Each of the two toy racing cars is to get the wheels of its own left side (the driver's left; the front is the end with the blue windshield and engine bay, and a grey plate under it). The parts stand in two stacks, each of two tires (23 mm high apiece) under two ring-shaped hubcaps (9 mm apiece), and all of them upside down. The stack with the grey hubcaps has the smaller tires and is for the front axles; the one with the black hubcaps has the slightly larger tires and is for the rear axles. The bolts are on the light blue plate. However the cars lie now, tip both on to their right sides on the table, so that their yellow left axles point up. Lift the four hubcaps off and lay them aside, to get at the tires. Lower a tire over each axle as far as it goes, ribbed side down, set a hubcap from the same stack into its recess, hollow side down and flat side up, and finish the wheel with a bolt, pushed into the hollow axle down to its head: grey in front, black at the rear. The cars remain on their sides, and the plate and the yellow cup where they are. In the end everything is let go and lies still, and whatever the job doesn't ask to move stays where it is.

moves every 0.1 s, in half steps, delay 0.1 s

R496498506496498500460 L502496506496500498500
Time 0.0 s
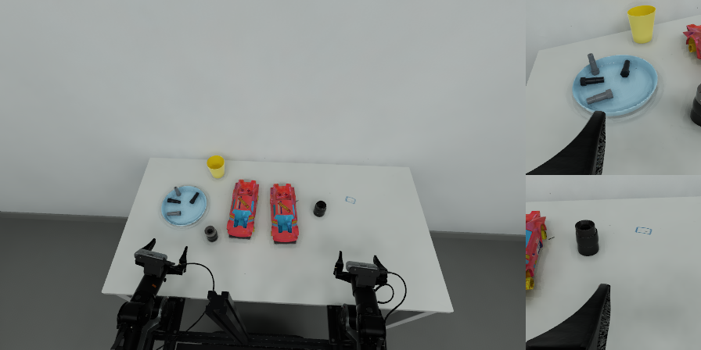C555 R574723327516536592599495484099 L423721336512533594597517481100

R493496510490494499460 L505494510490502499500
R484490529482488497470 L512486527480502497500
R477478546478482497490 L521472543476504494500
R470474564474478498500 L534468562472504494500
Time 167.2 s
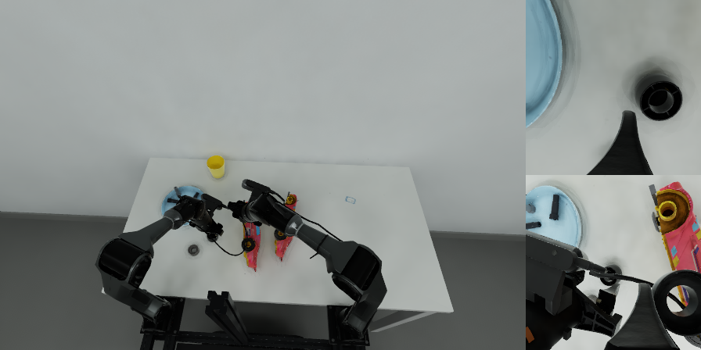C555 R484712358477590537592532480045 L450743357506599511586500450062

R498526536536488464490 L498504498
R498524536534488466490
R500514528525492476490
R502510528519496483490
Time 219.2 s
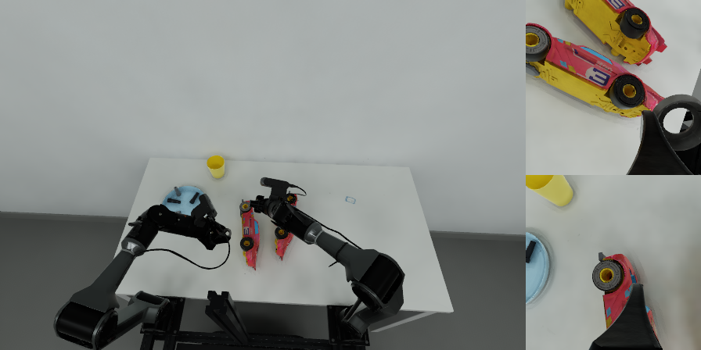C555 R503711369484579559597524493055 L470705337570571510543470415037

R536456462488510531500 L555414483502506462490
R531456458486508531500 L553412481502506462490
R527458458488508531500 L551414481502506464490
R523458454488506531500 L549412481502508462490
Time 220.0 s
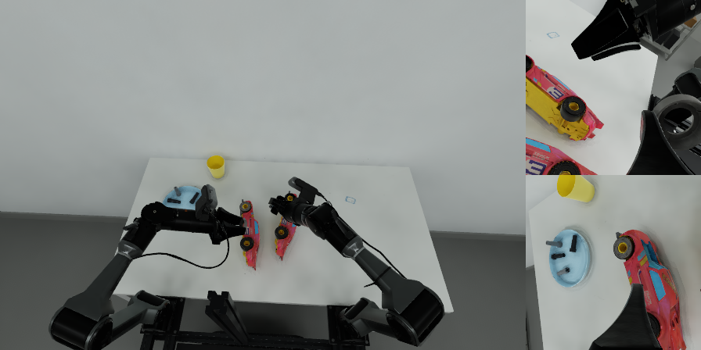C555 R512696355462576552581555479055 L486679332592538507524458412037

R505456456490504531500 L539410488504504464490
R501454454490502533500 L537408490502502462490
R497454454490502535500 L536406492502502462490
R497456456492500533500 L532412494502502464490
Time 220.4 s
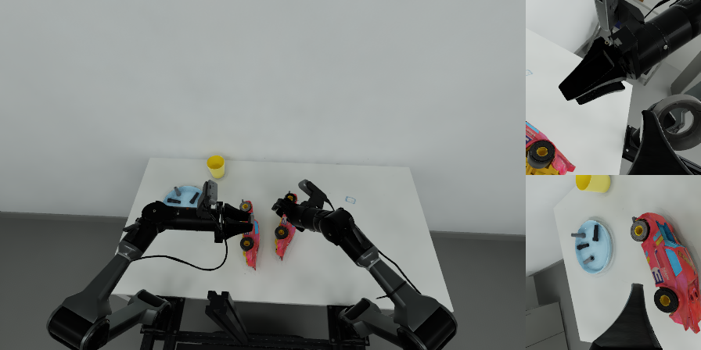C555 R512689348450571549570567474055 L493665329598520504513456411037

R493448452490500539500 L528422494500502468490
R491438448489500543500 L524434499500500474490
R487430445489500547500 L516460503499500482490
R485424445489500549500 L511480509497498490490
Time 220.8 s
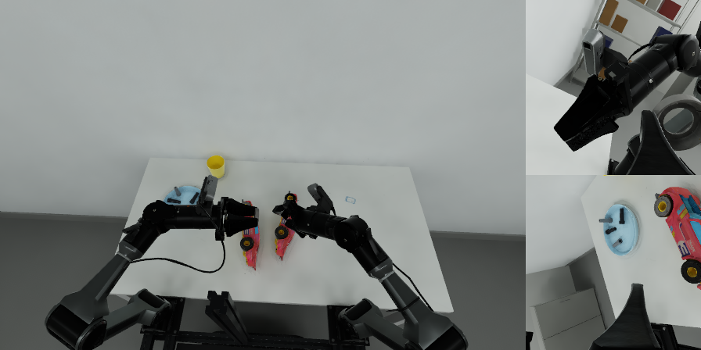C555 R511681341437562547554578469055 L496653327600504502504456410037

R485422449489500551500 L509496511496498494490
R487422451487500551500 L507500512
R487420453487500551500 L507500512
R487418455487500551500 L507502512
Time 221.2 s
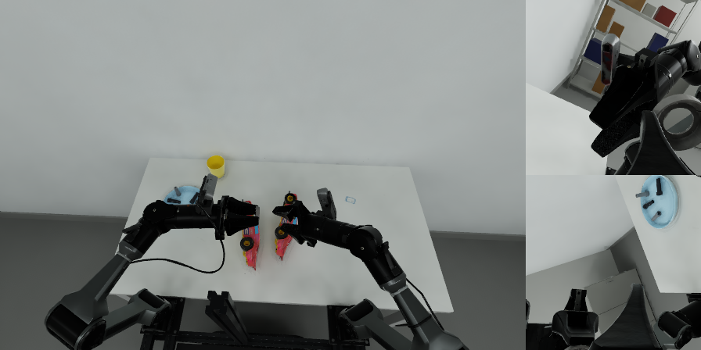C555 R509669334423546544531588464055 L497651327600501502503456410037

R490422461487500547500 L505502510
R492428468489500543500 L504502506
R494436474490500537500
R493446484492500531500
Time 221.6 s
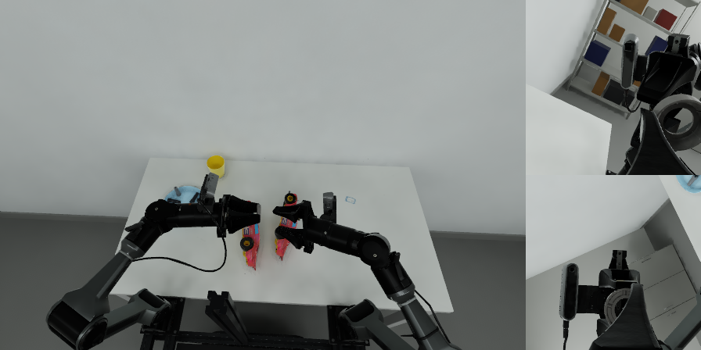C555 R507658328414530541511590458055 L497651328600500503503455411037

R491454491494502526500
R490458497495502522500
R490462497497502520500
R494468496499502516500
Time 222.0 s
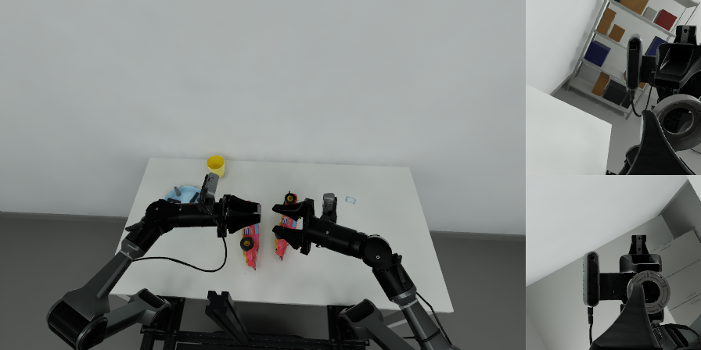C555 R505654327411522541500589454055 L498651328600500503503455411037

R490474499501500512500
R488480503501500510500
R484482503500500508500
R486482503500500508500
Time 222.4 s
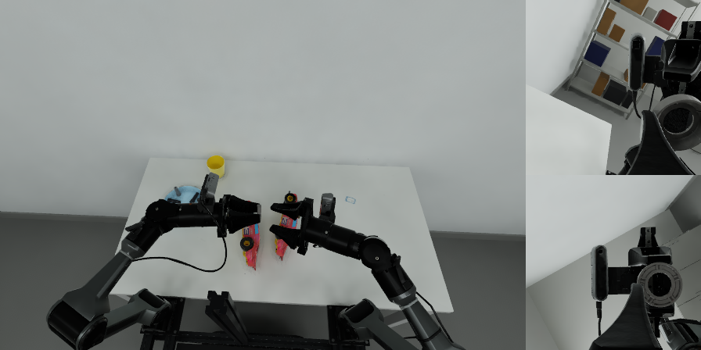C555 R504652326411518541497589454055 L498651328600500503503455411037

R490484505500502506500
R496488506
R498488504
R500488504
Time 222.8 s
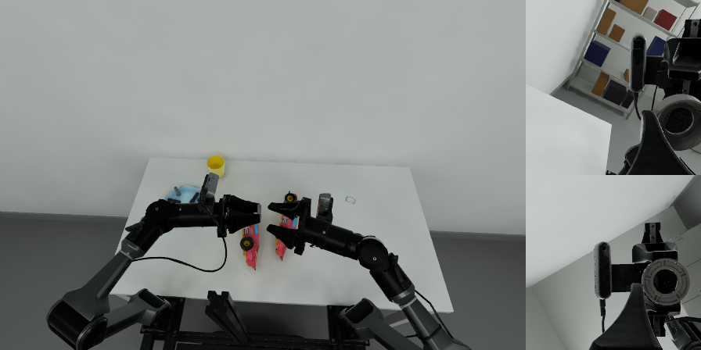C555 R502651326410516541495588453055 L498651328600500503503455411037

R500488504
R500488504
R500492502
R500496502
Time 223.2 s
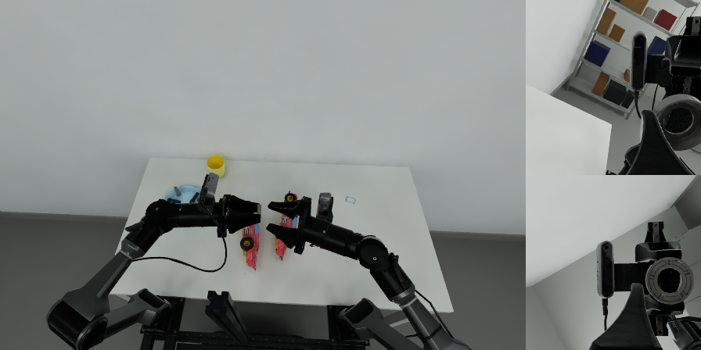C555 R502650326410515541494588454055 L498651328600500503503455411037

hold
hold
hold
R490500505
R483502509500498498500
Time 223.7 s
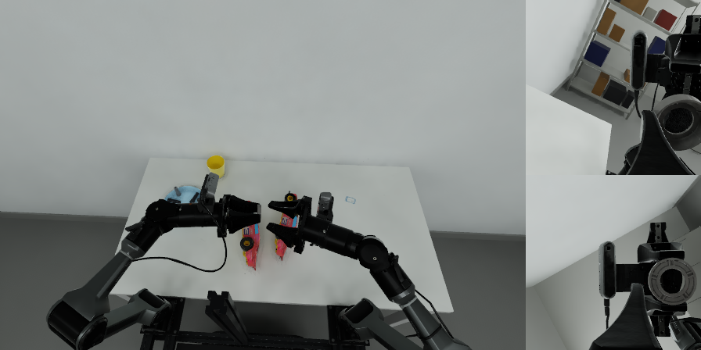C555 R502649327410515541494589454055 L498651328600500503503455411037

R479504509
R486504507
R488504507
R488502507
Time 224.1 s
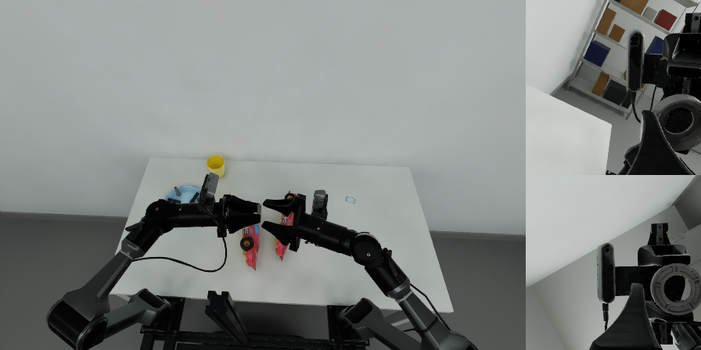C555 R499650328410516541495588454055 L498651328600500503503455411037

R484504507
R484504507502500498500
R488504507
R494502504
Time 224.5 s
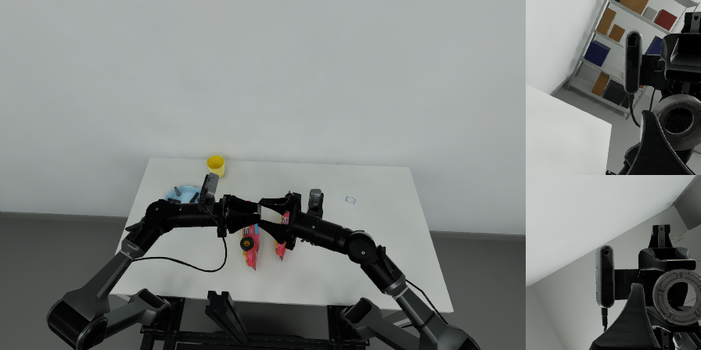C555 R497650329410516540495589454055 L498651328600500503503455411037

hold
hold
hold
hold
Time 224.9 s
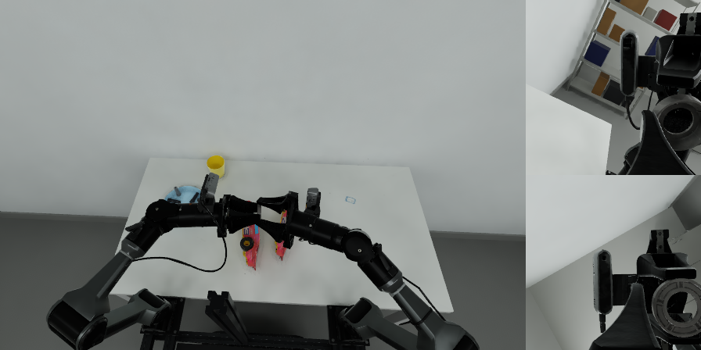C555 R496651330410517540496588453055 L498651328600500503503455411037

hold
R500498500500500498470
R500498500500500500470
R500500500500500500482
R500502500500500500489
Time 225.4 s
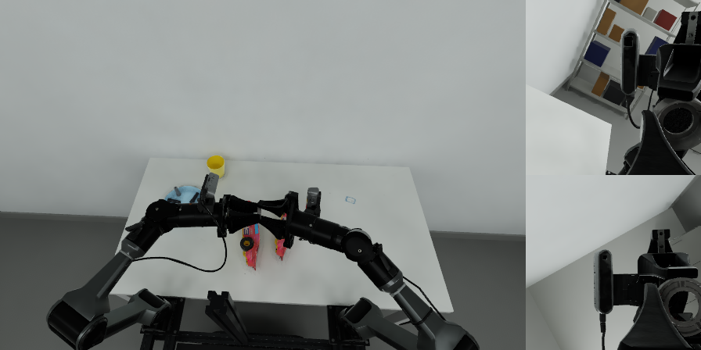C555 R496651330410517541496589454037 L498651328600500503503455411037

R500502500500500500489
R500502500500500500489
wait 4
L498500500500500502518
L498500500500500502518
L500500500500500500513
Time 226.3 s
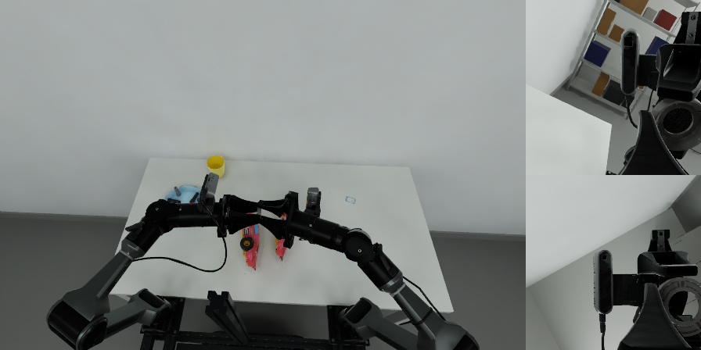C555 R496651330410517541496589454037 L498651328600500503503455411046

hold
hold
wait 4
R510502497498500498490 L486500501
R518504495500500496490 L474502504
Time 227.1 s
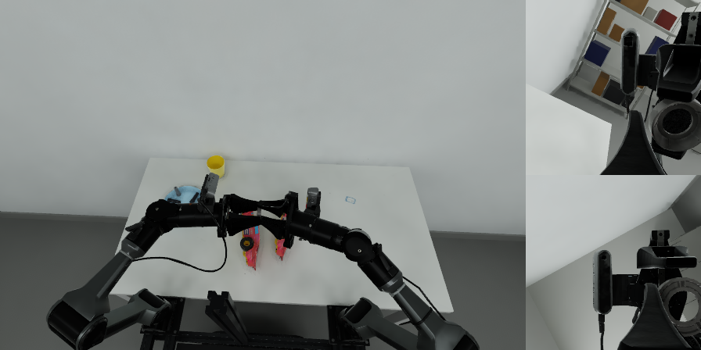C555 R496651330410517541496589454037 L498651328600500503503454411053

R522520501503502484490 L461520518499496510482
R526538506506502472490 L453538525495494518482
R523550517510502463490 L460552535494492524490
R519554523512504461490 L468562540492490529500
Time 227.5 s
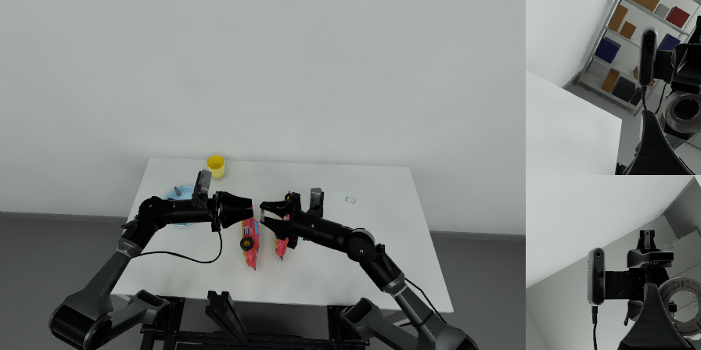C555 R499655331412524542502589455037 L492655334599506508510454412037

R514550525510504463490 L479562543492490529500
R512550529510504463490 L479566549490490529500
R510550529510502463490 L477564554490490529500
R510550527508502463490 L475558556490488527500
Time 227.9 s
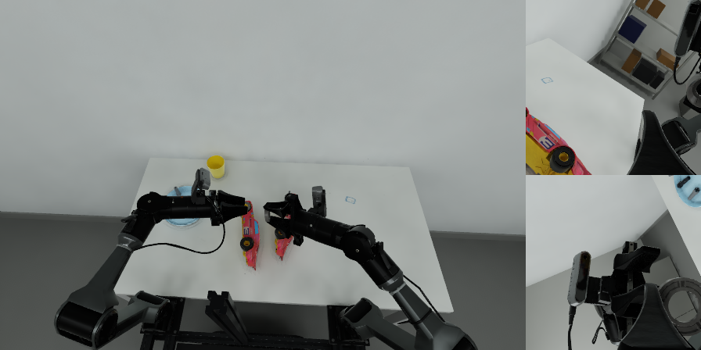C555 R501661334418535546515590459037 L488664340597520513521452415036

R512552527508502463490 L473558554490488527500
R514550527510502463490 L469558554492488529500
R514548529510502463490 L467558556492486529500
R516548529510504463490 L465560556492486529500
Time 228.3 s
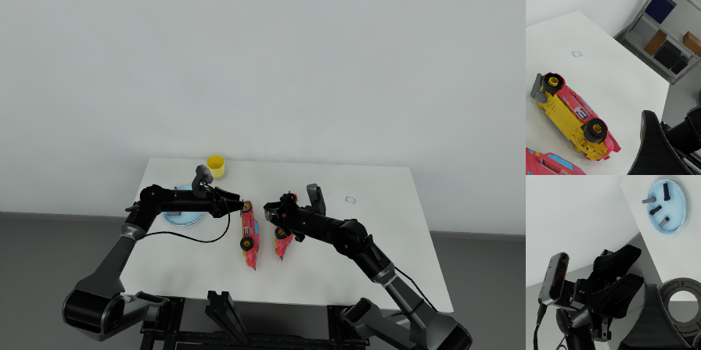C555 R502670339427548548531587462036 L484675349592535518534451420036

R516548531510504463490 L464560558492486527500
R518548531510504463490 L460560561492486527500
R513534523506502474490 L471538542495490518500
R513532523506502474490 L471538542495488518500
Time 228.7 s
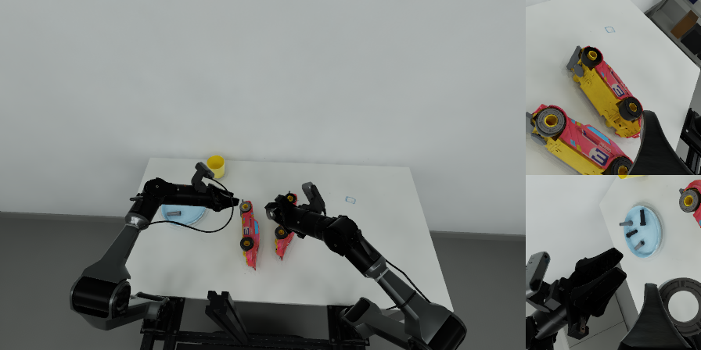C555 R505678344438558552547581466036 L477687358583552521548453426036

R516536525506502470490 L465542544495488522500
R518544531508502465490 L457552555496486524500
R515532523506502474490 L467538542497488518500
R516532525506502474490 L465538542497488518500
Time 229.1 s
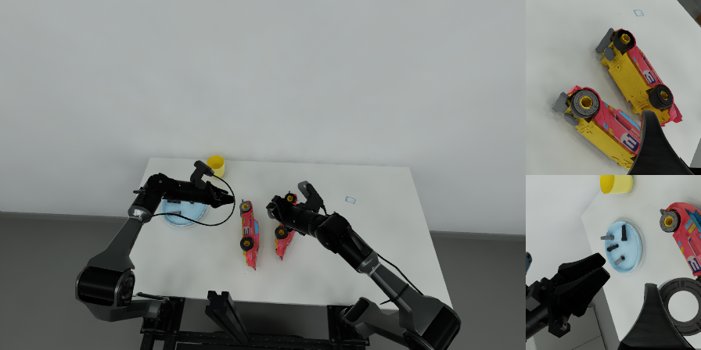C555 R506684348447565555558575467036 L472694364575562523557457430036

R518536527508502469490 L461542545495488520500
R520544531508504465490 L453550551494486524500
R517534523506504474490 L464536540495488518500
R520534525506504472490 L462538540497488520500
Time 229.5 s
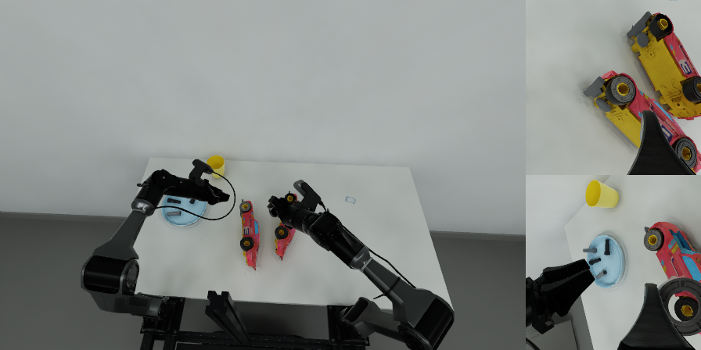C555 R508689352456569558567568470036 L466702371566571524566461435036

R522540527506502470490 L457540543497488520500
R524548533508502463490 L449550551496486524500
R519536523506502472490 L460536539497490518500
R519536523506504472490 L458536539497490518500
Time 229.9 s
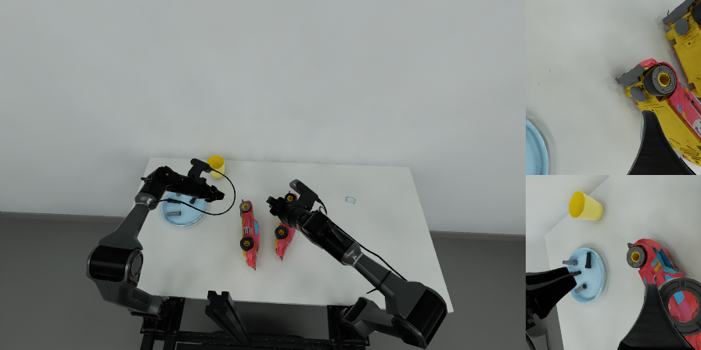C555 R510695356466572561575559471036 L460710376557579525573466441036

R522538527506504470490 L454540541497490520500
R526546532508504463490 L445548550497486524500
R524536525506502472490 L458534537499488518500
R524534525506502472490 L456536537499490518500
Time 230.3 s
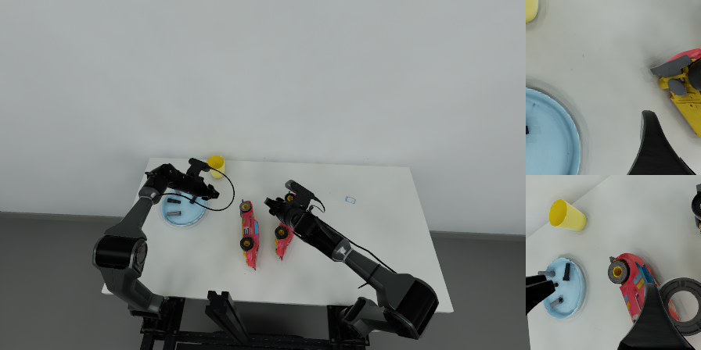C555 R512701360477574563582549472036 L454718382546585525579473445036

R524536527508504469490 L452538539497490520500
R526542532508504463490 L443548548497488522500
R524532525506504472490 L456534537499490518500
R526532524506504472490 L454534535499490518500
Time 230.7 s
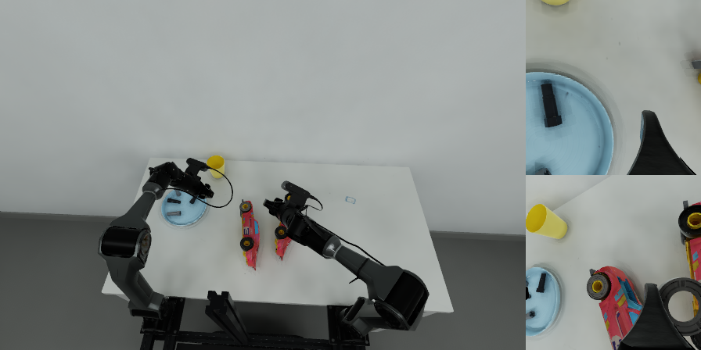C555 R514706364488574566588539473036 L447726387536590524584480450036

R528534526508502469490 L450538537499488520500
R530542532510504463490 L441548544497488522500
R526530524508504469490 L454534535499490516500
R526530526508504469490 L452534535501490518500
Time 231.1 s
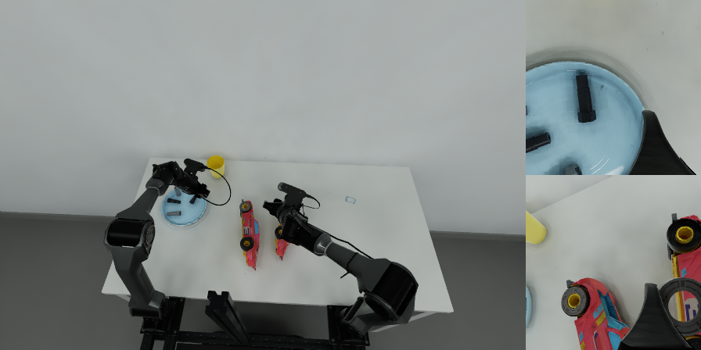C555 R516712367497573568593527474036 L439734391525594522588487455036

R528528528508504469490 L452534535501490518500
R530532528510504469490 L450536537501490518500
R528526524508504471490 L456532531501492516500
R526522526508502475490 L464522526501494514500
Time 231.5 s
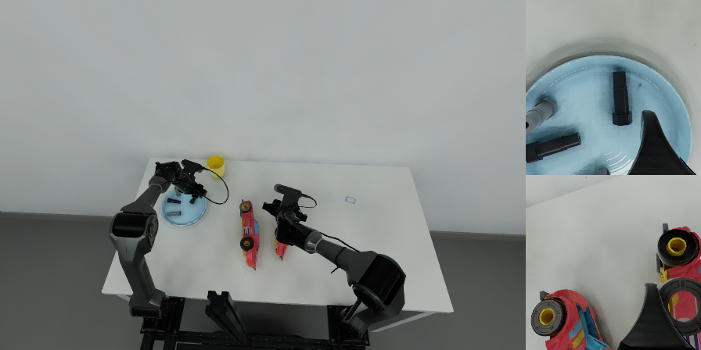C555 R518718371507571570595516475036 L433741395516597521591494459036

R524518527507502478490 L471514522503494510500
R524514527507502482490 L475508520502494508500
R524512525507504484490 L479506517504496506500
R523508523507504486490 L483502517504496506500
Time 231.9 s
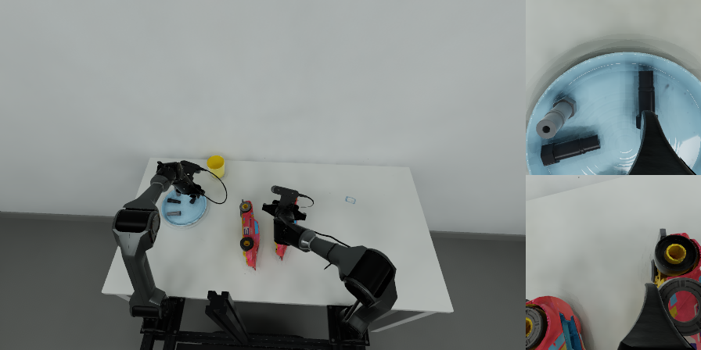C555 R519722374512568572597508476036 L429745397510597520592498461036

R523506519505504488490 L487500515504498506500
R523504519505504490490 L489496513
R523502521503504490490 L493494512
R521502523503504492490 L495492512
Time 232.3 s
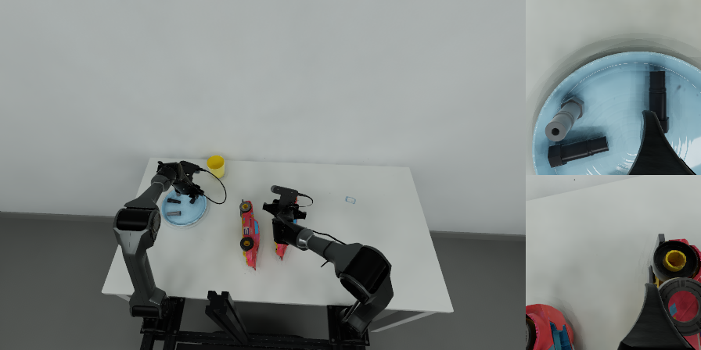C555 R520723376515567573597505476036 L427746398508598520592500461036

R519500519504504494490 L495492510
R513494515504502496490 L495492510
R509490513506502496490 L495492508
R507490512506500496490 L497492508
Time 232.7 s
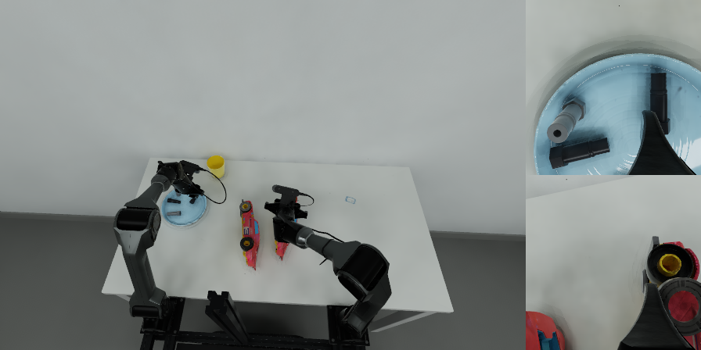C555 R522725377517567572597503475036 L427746398508598520592500461036

R507490512504500496490 L496494506
R507490510 L498496504
R506492508
R506496506
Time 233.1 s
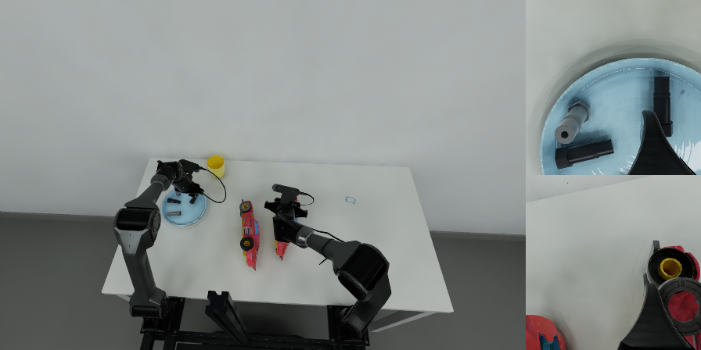C555 R522724378517566573597504475036 L427745399508597521592501462036

R506498504
R506498502
R504498500
hold
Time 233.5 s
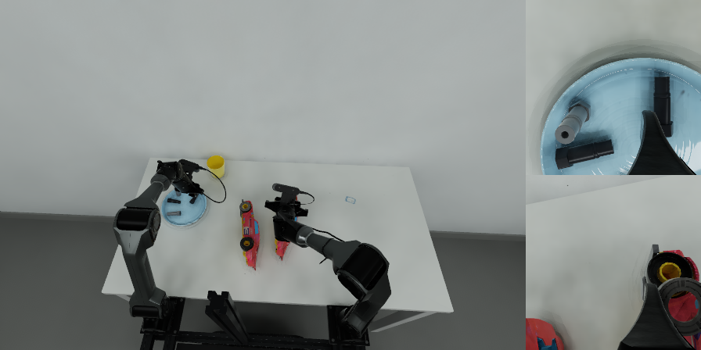C555 R522724379517566573597503475036 L427745399508597521592501462036

hold
hold
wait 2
R502502506 L502512500
R503506514 L504522500
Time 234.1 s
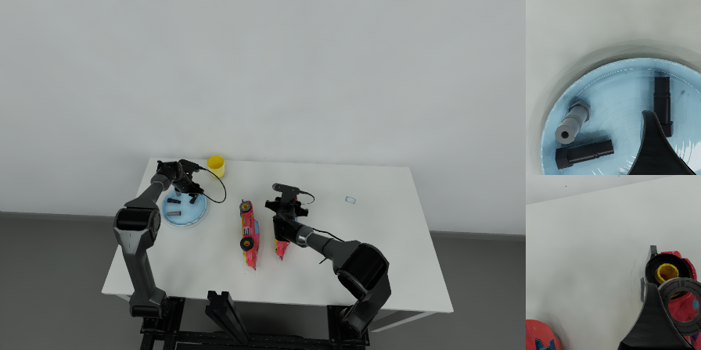C555 R522724379518566573597502475036 L427745400508597522592501462036

R508512526496500500490 L504544500
R508514534 L506560498494500500500
R504514530 L506558494494500500500
R500516528494498502490 L505550492494500500500
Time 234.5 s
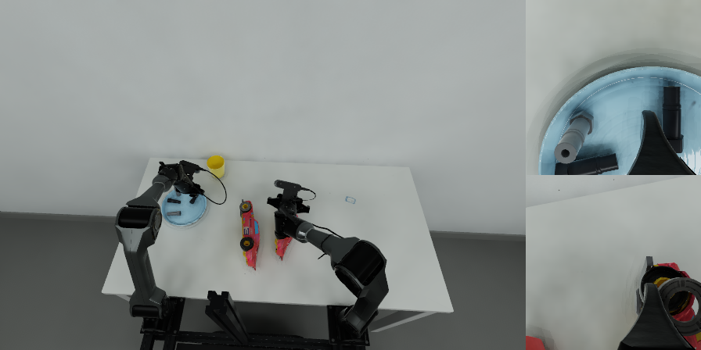C555 R525725383520566573596500473036 L426750401507597523593502462036

R498516526494498504490 L505540492
R497514524494496504490 L507534492
R497518516496498504490 L507526490
R495520510 L507518490
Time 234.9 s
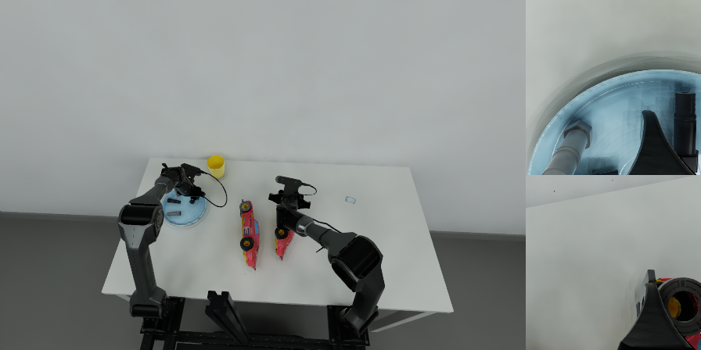C555 R526727387520567571596500474036 L426755402506597523593503463036

R492520504 L507514490
R492518502 L507514488
R492512500 L507512488
R492512497 L507512488
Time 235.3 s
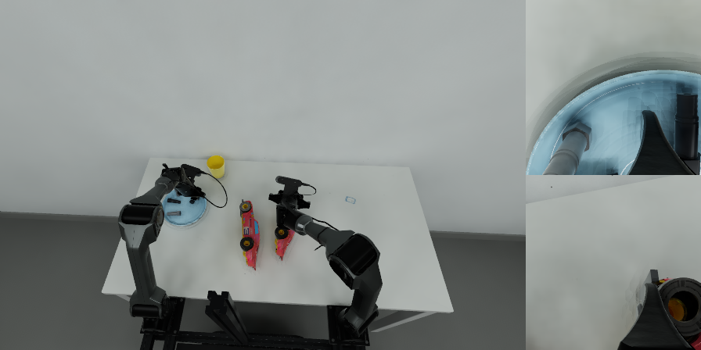C555 R526729388520568571596499473036 L426755402506597523593503463036

R492510495 L507510490
R492510493 L506508494
R489510491 L502504496
R489510489
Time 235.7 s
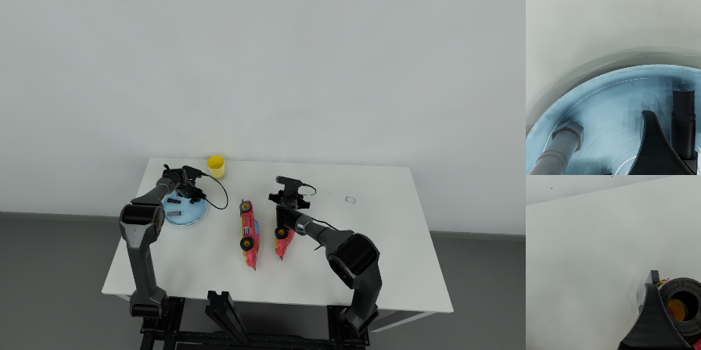C555 R526729388520568571596500473036 L427756400506598521593502462036

R491510491
R491512491
R493512490
R493512490
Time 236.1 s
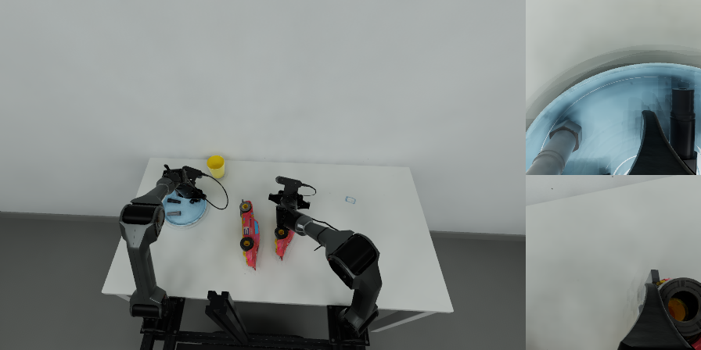C555 R526729388520567571596500473036 L427757400507598521593502462036

R494512492
R494510492
R496510494
R496508496
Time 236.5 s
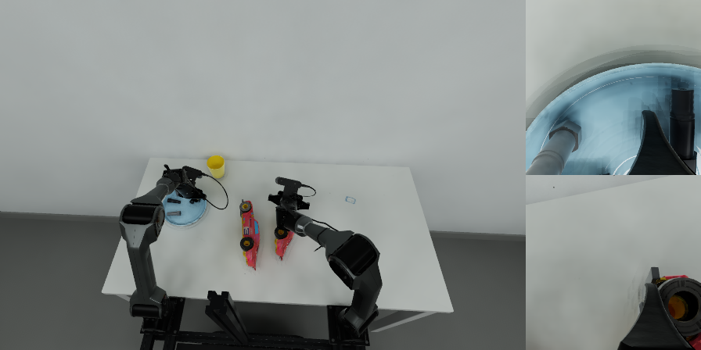C555 R525729387519567571596501474036 L427757400507598521593502462036

R500506498
R500506498
R500506498
R502504498
R502504498
R502504498
R500492498 L502500500500500500470
R500478498 L502500502500500500470
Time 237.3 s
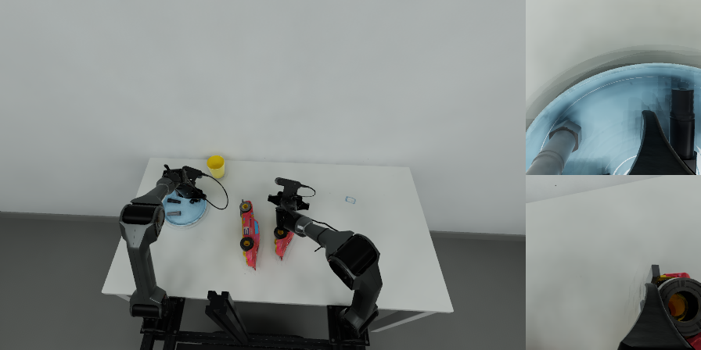C555 R525729387518568571597501474036 L427757400507598521593502462030

R495470480 L500500502500500500483
R490460467 L500500500500500500494
R492460472 L500500500500500500494
R494458472 L500500502500500500494
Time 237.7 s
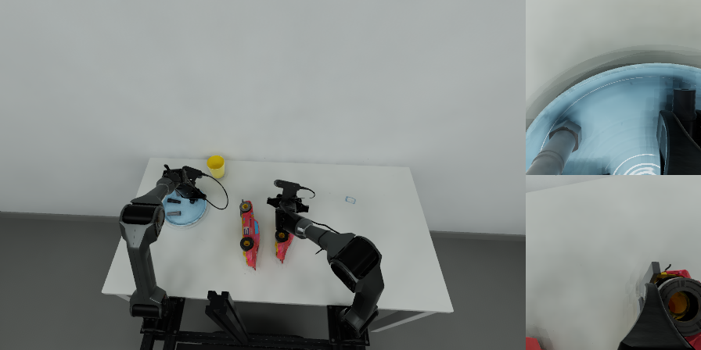C555 R524729384518570569597500475036 L427757400507598521593502462013

R498460474
R501460478
R503466492 L500490500
R504472504 L500482500
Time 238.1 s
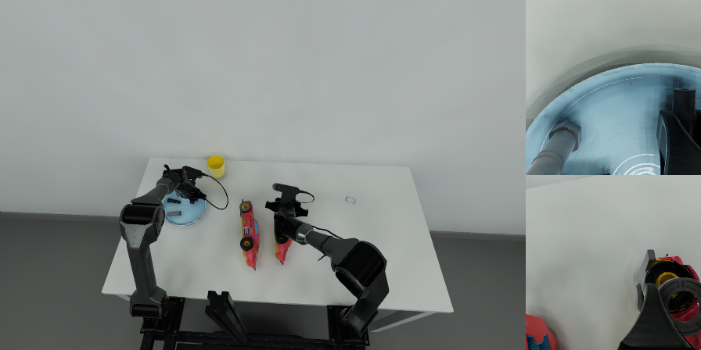C555 R523727379518570569597500475036 L427757400507598521593502462013

R505476510 L498478500
R505476510 L500472500
R505478512 L500468502
R507478514 L500464502
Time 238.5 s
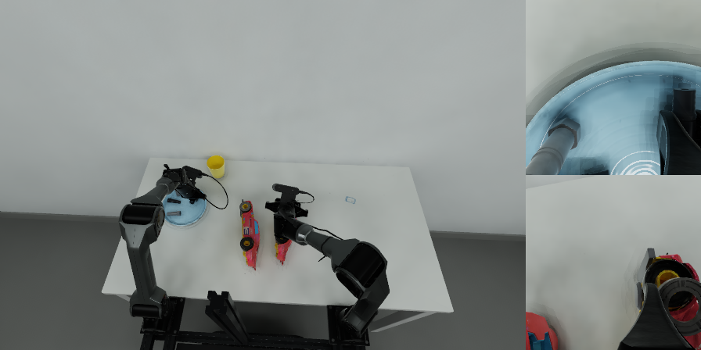C555 R522727378518570569597500475036 L427756399507598520593501462013

R507478516 L498464502
R507478516 L498472502
R505478514 L498478502
R503478514 L498482502
